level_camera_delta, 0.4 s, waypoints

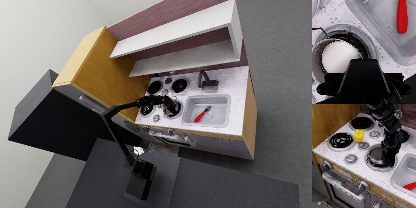R -322 696 480, -5 99 11, 47 12 -88, 6. Camera 731, -44 69 57, 84 54 0

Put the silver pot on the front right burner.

R499507499499501501519
